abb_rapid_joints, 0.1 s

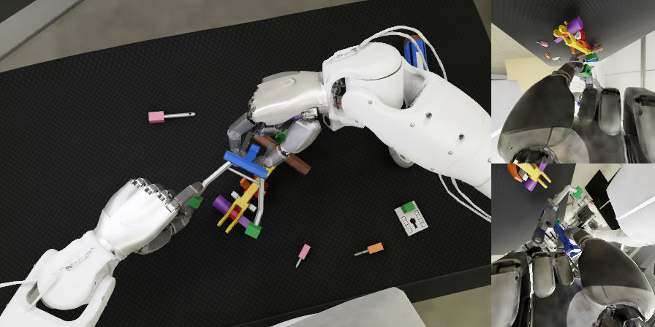R joints 68 -37 22 81 -95 29 31, 425 9 229, -48 54 -70, -71 -70 -5, 8, tips -38 -89 191, -37 -105 193, -20 -77 100, 0 -78 94, 18 -84 82. L joints 29 -65 40 108 -124 -23 20, 398 113 164, 28 -60 -75, 65 -45 61, 13, tips -40 85 191, -40 107 191, -22 77 101, -3 78 96, 16 84 85. Camera 239 62 940, 25 -6 -97, -24 -97 0
T_ROB_R: MoveAbsJ [67.9,-36.6,22.2,81.2,-94.9,29.3,30.7], vmax, fine, tool0;
T_ROB_R: g_MoveTo 8.4;
T_ROB_R: Set_thumb [-37.9,-88.7,191.1];
T_ROB_R: Set_index [-37.5,-105.0,192.8];
T_ROB_R: Set_middle [-20.2,-77.0,100.2];
T_ROB_R: Set_ring [-0.4,-78.4,94.4];
T_ROB_R: Set_little [17.6,-84.4,81.9];
T_ROB_L: MoveAbsJ [29.0,-64.8,39.5,107.6,-124.0,-23.0,19.8], vmax, fine, tool0;
T_ROB_L: g_MoveTo 13.4;
T_ROB_L: Set_thumb [-40.4,85.0,190.6];
T_ROB_L: Set_index [-40.1,107.3,191.3];
T_ROB_L: Set_middle [-22.1,76.9,101.4];
T_ROB_L: Set_ring [-3.4,78.4,96.2];
T_ROB_L: Set_little [16.0,83.7,84.9];

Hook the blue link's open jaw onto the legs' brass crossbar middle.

T_ROB_R: MoveAbsJ [68.7,-37.8,21.8,85.7,-97.3,28.9,26.4], vmax, fine, tool0;
T_ROB_R: g_MoveTo 0.0;
T_ROB_R: Set_thumb [-37.9,-88.6,191.1];
T_ROB_R: Set_index [-37.3,-104.6,192.6];
T_ROB_R: Set_ring [-0.5,-78.4,94.3];
T_ROB_R: Set_little [17.7,-84.3,82.0];
T_ROB_L: MoveAbsJ [32.3,-66.4,40.1,111.3,-121.2,-11.9,18.2], vmax, fine, tool0;
T_ROB_L: g_MoveTo 0.0;
T_ROB_L: Set_thumb [-40.6,84.6,190.8];
T_ROB_L: Set_index [-40.1,107.1,191.2];
T_ROB_L: Set_ring [-3.5,78.4,96.0];
